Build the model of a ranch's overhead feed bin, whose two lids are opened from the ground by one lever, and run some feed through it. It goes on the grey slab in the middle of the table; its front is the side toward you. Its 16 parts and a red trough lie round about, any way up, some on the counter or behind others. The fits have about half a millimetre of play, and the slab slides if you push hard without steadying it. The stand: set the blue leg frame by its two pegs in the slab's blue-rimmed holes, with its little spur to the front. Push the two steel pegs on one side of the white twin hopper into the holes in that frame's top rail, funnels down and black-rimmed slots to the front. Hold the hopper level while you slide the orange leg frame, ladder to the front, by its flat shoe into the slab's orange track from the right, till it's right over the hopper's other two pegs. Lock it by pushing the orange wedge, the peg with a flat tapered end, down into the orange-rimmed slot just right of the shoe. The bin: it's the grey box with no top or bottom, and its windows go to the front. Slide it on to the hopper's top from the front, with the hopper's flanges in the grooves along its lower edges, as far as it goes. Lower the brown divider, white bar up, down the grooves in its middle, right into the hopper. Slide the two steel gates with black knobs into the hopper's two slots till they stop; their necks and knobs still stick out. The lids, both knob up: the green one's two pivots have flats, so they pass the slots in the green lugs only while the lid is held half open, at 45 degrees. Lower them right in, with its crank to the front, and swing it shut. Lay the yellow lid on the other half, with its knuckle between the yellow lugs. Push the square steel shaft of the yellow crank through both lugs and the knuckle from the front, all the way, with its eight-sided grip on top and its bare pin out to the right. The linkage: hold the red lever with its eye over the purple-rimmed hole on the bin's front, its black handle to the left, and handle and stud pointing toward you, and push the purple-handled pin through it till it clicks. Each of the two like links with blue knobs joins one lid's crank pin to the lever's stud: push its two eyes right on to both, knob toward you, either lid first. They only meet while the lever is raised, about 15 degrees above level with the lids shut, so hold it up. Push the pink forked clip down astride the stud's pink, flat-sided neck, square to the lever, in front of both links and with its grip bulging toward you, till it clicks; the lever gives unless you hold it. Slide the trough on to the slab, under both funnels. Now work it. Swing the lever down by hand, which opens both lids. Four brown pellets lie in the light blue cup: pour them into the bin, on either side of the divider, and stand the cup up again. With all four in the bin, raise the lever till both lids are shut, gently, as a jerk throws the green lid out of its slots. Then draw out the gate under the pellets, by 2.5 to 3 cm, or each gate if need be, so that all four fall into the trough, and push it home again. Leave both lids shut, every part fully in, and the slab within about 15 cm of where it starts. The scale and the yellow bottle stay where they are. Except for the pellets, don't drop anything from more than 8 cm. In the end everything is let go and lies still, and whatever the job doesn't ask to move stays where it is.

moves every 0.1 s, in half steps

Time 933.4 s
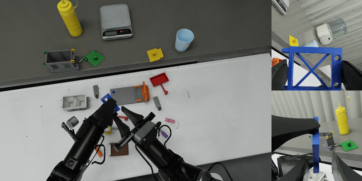C568 R486636286428499570567526569029 L480632292540508591544411489066

R478502513
R482500511
R484500510
R485498508
R487498506
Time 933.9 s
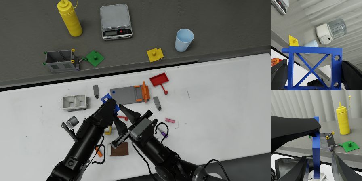C568 R483636288428500569567526570029 L480632292540508591544411489066

R489498504
R491500503
R491500503
R493498503
R494498501
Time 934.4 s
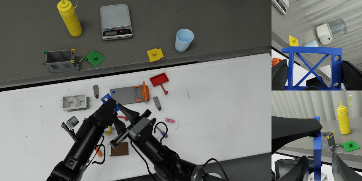C568 R483636288428500569567526570029 L480632292540508591544411489066

hold
hold
hold
hold
R500500500500500502472
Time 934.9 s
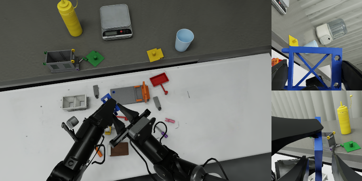C568 R482636288428500569567526570029 L480632292540508591543411489066

R500500500500500502471
R500500500500500502486
R504500503500502502493
R504500503500502502494
R504500503500502502494
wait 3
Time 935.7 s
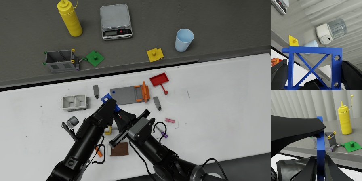C568 R482636288427500569566526570007 L480632292540508591544411489066

hold
hold
hold
L500500498500500500514
L500500498500500500512
L500500500500500500510
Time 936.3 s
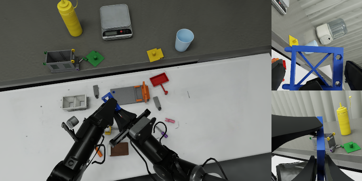C568 R482635289428499570567528569007 L480632292540508591544411489077

L500500500
R497504495
R497504495
R497502495 L495500491
R497502495 L491500480
R497502495 L485502467
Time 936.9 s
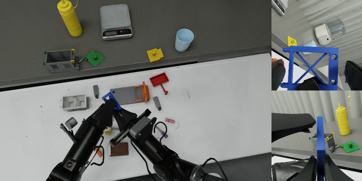C568 R483636289429499570567528569007 L480630291540507591543410488077

R497502495 L481508456
R497502495 L475512466497500506500
R496500497 L474514476497502508500
L473516492498504512506
L474520500500506514506
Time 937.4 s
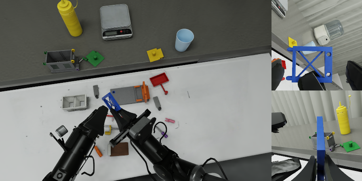C568 R482636288428500570567527569007 L474629286540506591545412486082

L475526506501508520506
L474530508503508521500
L474536510506512525505
L474548512505514529500
L474560512505518533500
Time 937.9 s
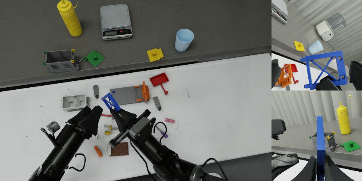C568 R482636288428500570567527569007 L468632288546507589558422476089

L474566512504518537500
L474566510504518537506
L470564511506518537506
L468562513508516538506
L467556515510516538500
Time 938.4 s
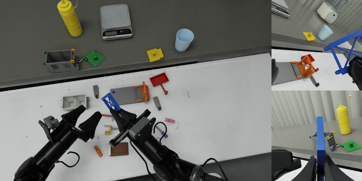C568 R482636288428500570567527569007 L464641289556514582571440462096

L465550517512514538500
L463548518512514536500
L461548518512512536500
L460548520512512536500
L458550520512512536500
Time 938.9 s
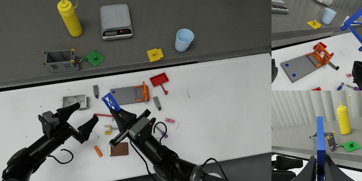C568 R482636288428500570567527569007 L458651290564524573576469444098

L456552521512510536500
R493516521499506496494 L454556523512510536500
R485532540497512493494 L452558523512510536500
R480548560494522489494 L452556523511508530500
R483556570490530486494 L454554521510506526500
